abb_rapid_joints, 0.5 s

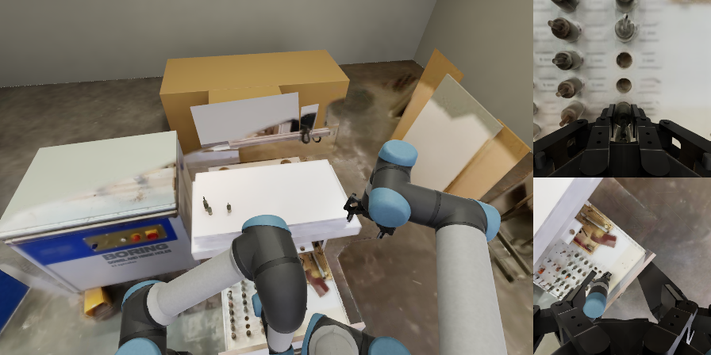R joints -203 -116 116 -88 -91 17, 327 -301 313, -3 0 -100, -64 -77 2, 85. L joints -256 -31 121 -180 -90 -86, 243 -111 -241, 0 1 -100, 17 -98 -1, 17. Camera -102 -1 987, 69 -1 -73, -1 -100 0
T_ROB_R: MoveAbsJ [-202.9,-115.7,115.7,-88.4,-90.7,16.9], vmax, fine, tool0;
T_ROB_R: g_MoveTo 84.9;
T_ROB_L: MoveAbsJ [-255.8,-31.1,121.1,-179.9,-89.9,-86.0], vmax, fine, tool0;
T_ROB_L: g_MoveTo 17.4;

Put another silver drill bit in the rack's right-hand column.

T_ROB_R: g_MoveTo 85.0;
T_ROB_L: MoveAbsJ [-255.8,-30.1,120.6,-180.3,-90.0,-85.9], vmax, fine, tool0;
T_ROB_L: g_MoveTo 0.1;
